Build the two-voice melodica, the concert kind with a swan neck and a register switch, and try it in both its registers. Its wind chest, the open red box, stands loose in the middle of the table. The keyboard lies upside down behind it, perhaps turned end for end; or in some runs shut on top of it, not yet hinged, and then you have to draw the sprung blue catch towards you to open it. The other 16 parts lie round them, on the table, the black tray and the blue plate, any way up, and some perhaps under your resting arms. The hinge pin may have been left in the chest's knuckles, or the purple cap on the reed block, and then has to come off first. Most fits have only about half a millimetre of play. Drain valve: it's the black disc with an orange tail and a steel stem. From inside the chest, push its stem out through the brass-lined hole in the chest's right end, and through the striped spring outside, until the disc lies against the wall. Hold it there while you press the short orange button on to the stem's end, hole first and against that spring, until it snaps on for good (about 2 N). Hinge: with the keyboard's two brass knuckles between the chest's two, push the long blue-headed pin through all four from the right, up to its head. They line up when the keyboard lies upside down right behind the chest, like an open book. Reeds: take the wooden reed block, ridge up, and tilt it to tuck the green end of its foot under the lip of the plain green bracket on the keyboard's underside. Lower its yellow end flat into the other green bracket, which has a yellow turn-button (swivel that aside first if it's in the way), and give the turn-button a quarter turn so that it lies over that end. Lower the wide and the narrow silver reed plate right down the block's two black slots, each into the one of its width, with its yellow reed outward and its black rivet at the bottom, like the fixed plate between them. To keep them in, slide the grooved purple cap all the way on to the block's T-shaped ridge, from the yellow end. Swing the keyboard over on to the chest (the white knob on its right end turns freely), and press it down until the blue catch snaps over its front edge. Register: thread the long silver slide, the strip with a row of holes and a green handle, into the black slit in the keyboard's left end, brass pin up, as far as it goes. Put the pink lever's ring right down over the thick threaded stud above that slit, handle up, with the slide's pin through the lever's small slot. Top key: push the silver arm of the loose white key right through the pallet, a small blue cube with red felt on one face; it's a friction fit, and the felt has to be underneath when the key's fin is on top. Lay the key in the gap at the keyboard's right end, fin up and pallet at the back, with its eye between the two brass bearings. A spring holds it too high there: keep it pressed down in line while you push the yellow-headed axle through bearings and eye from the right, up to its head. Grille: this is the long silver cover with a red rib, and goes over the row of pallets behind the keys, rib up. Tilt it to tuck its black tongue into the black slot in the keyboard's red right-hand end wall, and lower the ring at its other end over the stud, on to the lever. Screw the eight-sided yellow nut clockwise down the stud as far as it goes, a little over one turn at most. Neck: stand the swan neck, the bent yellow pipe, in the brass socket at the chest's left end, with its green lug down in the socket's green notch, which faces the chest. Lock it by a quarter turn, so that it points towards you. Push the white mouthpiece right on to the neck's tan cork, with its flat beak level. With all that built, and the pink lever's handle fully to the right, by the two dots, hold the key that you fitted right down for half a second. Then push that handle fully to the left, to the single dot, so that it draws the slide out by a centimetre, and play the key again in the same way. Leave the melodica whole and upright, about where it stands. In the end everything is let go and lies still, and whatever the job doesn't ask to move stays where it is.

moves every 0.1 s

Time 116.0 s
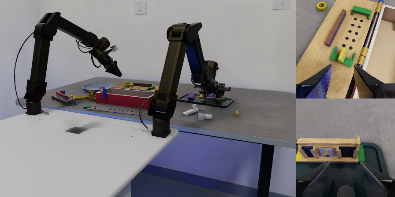C515 R584581577544550575586501449045 L463563605567574496494500400033

R510501505504502496500 L501500502499521501500
R510500504504502497500 L501501500498519500500
R509500503503502497500 L500501499498515500500
R509500503503502497500 L500500499498514499500
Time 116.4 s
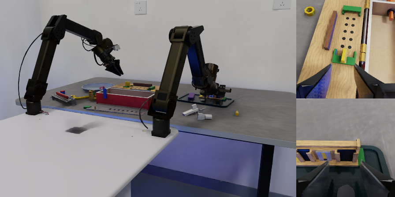C515 R586583579545546576586501449045 L463562607565574482473500404033

R508501503503502497500 L501500500498514497500
R508501503503502497500 L501500501497514497500
R507499501502502498500 L501501499497510498500
R506498500 L500502495497505499500
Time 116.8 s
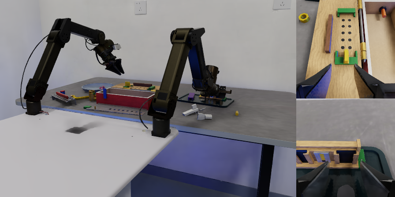C515 R587584580546544577586500449045 L464562609564572474461500408033

R506497499 L500502495498502499500
R505498499 L501501496
R505499498 L501501496
R505499498 L501501496
R505499498 L501501496
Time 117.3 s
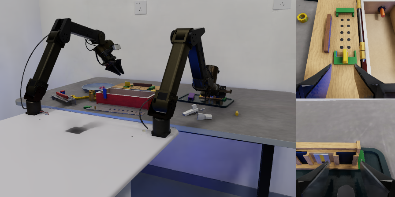C515 R587583580546544577586500449045 L464562609563572473461500408033

R504499498 L501501496
R504499498 L500500496
R504499499 L500500497
R504499499 L501500496
R503498499 L501500496
R503498499 L501500496
R503499499 L501500496
R503499499 L501500497
R503498499 L501500497
R503498499 L501500496
R504499500 L506509494
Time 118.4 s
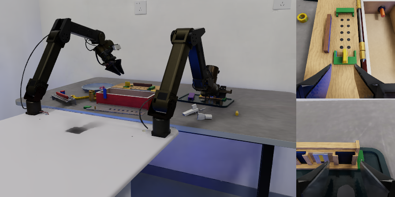C515 R587583580546544577586500448045 L464562609564572473461500408033

R505500501 L511518492
R505500501 L509514494
R505500501 L509514494
R505500501501502499500 L509516494
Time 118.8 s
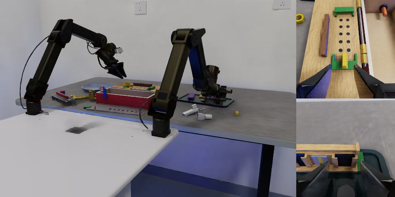C515 R588584581546543577586500448045 L467567607564572473460501408033

R504501500 L508516495
R504501500 L506514496
R505499501 L506512495
R506499501 L505512496
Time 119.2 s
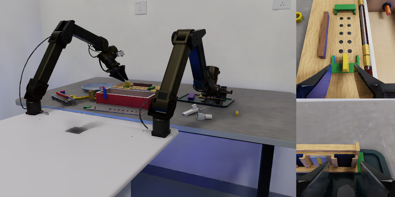C515 R588584582547543577586501448045 L469571606565571473460501408033

R505500500 L503509497
R504501499501502499500 L502509497
R504501499 L503510496
R505499500 L503512495
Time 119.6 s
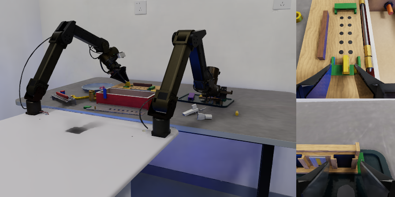C515 R589585582547542578586501448045 L471573606565571473460501408033

R505499500 L503511496
R504499500 L502508497
R504500499 L501506497
R504499499 L500505497
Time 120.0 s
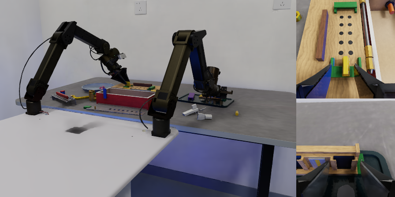C515 R589585582547542578586501448045 L471574605565571473460501408033

R504499498 L499505497
R503500498 L499505497
R503500499 L499504497
R504499499 L500504498
R504499499 L500504498
R503499499 L500504498
R503499498 L500504498
R504499498 L500504498
R504498499 L499503498
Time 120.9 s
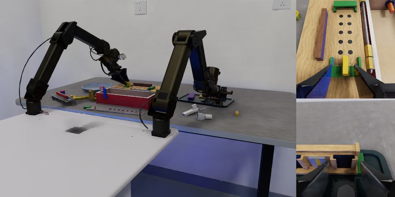C515 R589585582547542578585501448045 L471575605564571473460500408033

R504498499 L500502498
R504499498 L500502498
R503499498 L500502498
R503499499 L499502498
R504498499 L499502498
R504498499 L500502498
R503499499 L500502498
R503499499 L500502498
R503499498 L500502498
R504499498 L499502498
R503499499 L499502499
R502499500
R502499500
R502499499
R502499499
R502500499
R503499499
R503499499
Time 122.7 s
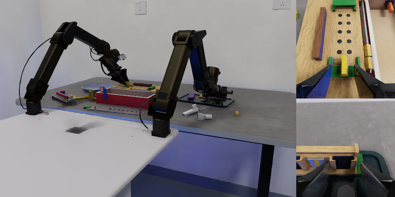C515 R589585582548542577585500448045 L471575605564572472460500408033

R502500499
hold
R502500499
R501499500
hold
R501500500500501499460 L501499499499501500467
R501500500500501499460 L500499500500501500467
R501499499500501499463 L500499500500500500482
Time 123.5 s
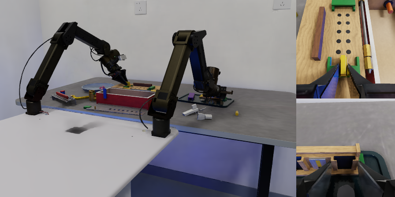C515 R589585582548542577585500447038 L471575605564572471460498408012

R501500499500501499463 L501499501501500500490
R501500499500501499463 L501499501501500500490
L500499501501500500490
hold
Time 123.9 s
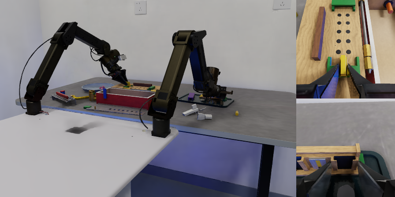C515 R589584582548541577585500447038 L471575605564572471460498408012

hold
hold
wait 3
R501498500 L500499501500492500490
R501496500 L501499502500484500490
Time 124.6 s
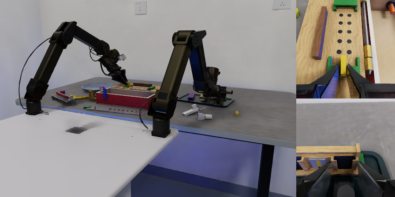C515 R590584582549541577584500446038 L471575605565571475466498406012

R501494500 L501499503500480500490
R501493500 L501499504500478500490
R500491500 L501499504500478500490
R499489501 L501499504500478500490
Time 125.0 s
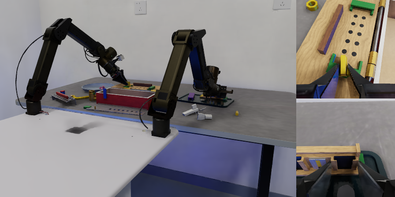C515 R590583582550542576584499446038 L471575605570571493491499400012

R499488502 L501499504500477500490
R499490502 L501499504500477500490
R499490502 L501499504500477500490
R499489502 L500499504500477500490
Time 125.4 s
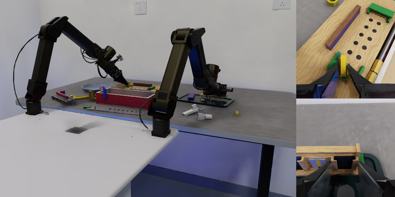C515 R590582582550542576584499446038 L471575605569572512519499402012

R498488502 L500499505500477499490
R498488501 L500499505500477499490
R497486500 L500499505500477499490
R495486500 L500499505501477500490
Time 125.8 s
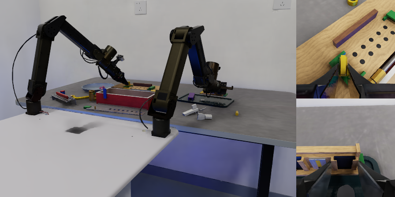C515 R589578581550542576584499445038 L471575606563572530545499411012

R494485500 L500499506501477499490
R493485499 L499499506501476499490
R493485499 L499499505501476499490
R493485499 L499499505501476499490
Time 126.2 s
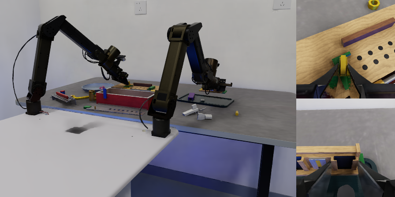C515 R588574580550542576584499446038 L471575606551572546568499427012

R493485499 L498499505501477499490
R493485498 L498499505501477499490
R495489500 L498499505501485499490
R496490500 L498499505501486499490
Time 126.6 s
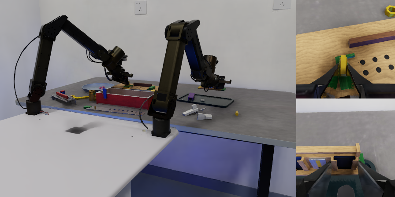C515 R586571579550542576584499446038 L471575606540572557582499443012

R495489500 L499499504500485500490
R495487500 L498499505501484500490
R495488500 L498499504501485499490
R495489500 L498499505501485499490
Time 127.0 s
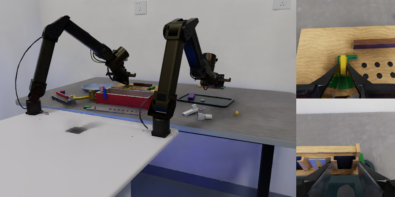C515 R585569578550542576584498446038 L471575607530572562591499458012

R495489500 L497499505501484500490
R495490501 L498499504501489500490
R497493501 L498499504502492499490
R498495502 L498499504502495498490
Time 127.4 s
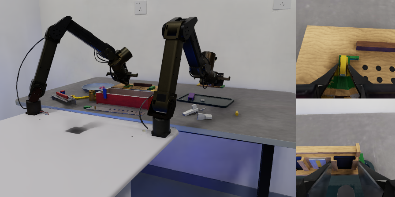C515 R584567578550542576584498446038 L471575607523573565594500466012

R498495502 L498499504501496498490
R498494502 L499499504501497499490
R498494502 L499499503501497499490
R498494502 L499499503501497499490
R498494502 L499499503501497499490
R498494502 L499499503501497499490
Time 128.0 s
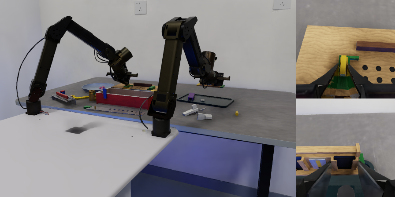C515 R584567577550542576584498446038 L471575607523572565594500467012

R499495502 L499499503501497499490
R499497502 L499499503501497499490
R499498502 L499499503
R499499501 L499499502
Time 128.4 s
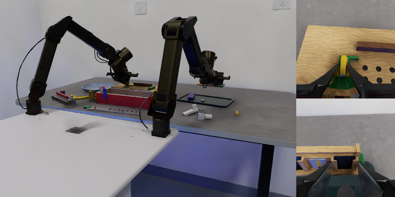C515 R584566578550542576584499446038 L471575607523572565595500468012

R499499501 L499499502
R499499501 L499499502
R499499501 L499499502
R499498501 L499499503
R499498501 L500499502
L500499502
